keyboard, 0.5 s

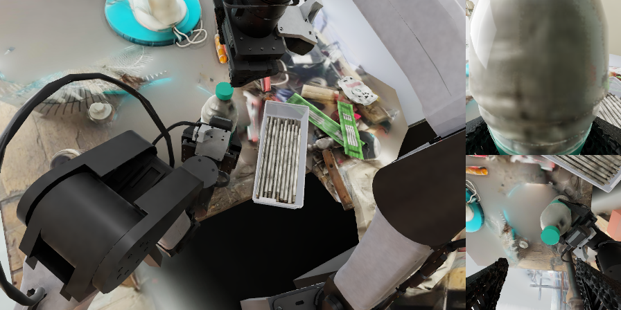R 42 338 331, -17 97 15, 25 19 -95, 76. L 35 531 332, 23 12 97, 97 1 -23, 68. Camera 680, 11 89 45, 99 -12 0

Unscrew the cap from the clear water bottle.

R> a2 f38 s1 k6 l3 x1 L> x41
